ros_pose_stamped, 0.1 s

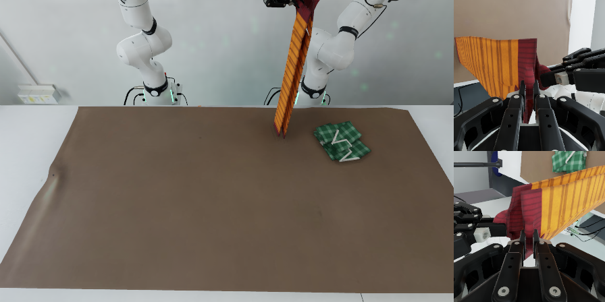R 292 156 543, -27 68 -68, 13 -68 -73, 12. L 287 207 557, 13 -63 -77, -2 -77 63, 12. Camera 1052 -40 879, -59 0 -81, -1 100 1
right_pose: {position: {x: 0.2921, y: 0.1562, z: 0.5435}, orientation: {x: -0.910, y: -0.113, z: 0.099, w: 0.387}}
right_gripper: {position: 0.0117}
left_pose: {position: {x: 0.2867, y: 0.2071, z: 0.5573}, orientation: {x: 0.939, y: 0.014, z: 0.064, w: 0.337}}
left_gripper: {position: 0.0118}

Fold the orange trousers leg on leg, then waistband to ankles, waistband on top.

right_pose: {position: {x: 0.2921, y: 0.1561, z: 0.5434}, orientation: {x: -0.910, y: -0.113, z: 0.099, w: 0.386}}
right_gripper: {position: 0.0000}
left_pose: {position: {x: 0.2866, y: 0.2069, z: 0.5573}, orientation: {x: 0.939, y: 0.013, z: 0.064, w: 0.336}}
left_gripper: {position: 0.0005}
